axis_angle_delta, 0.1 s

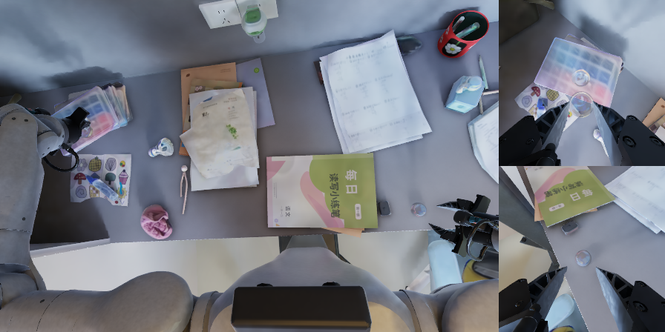R 108 -329 52, 25 43 -87, 86 -50 0, 48. L 394 579 172, 27 26 -93, 70 -71 1, 38. Camera 152 -14 876, 15 18 -97, -6 -98 -19

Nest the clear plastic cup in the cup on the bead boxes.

right rotation: 0.63 -0.55 0.55 0.1; gripper: 4.8
left position: 0.6 0.6 -0.1; gripper: 3.5
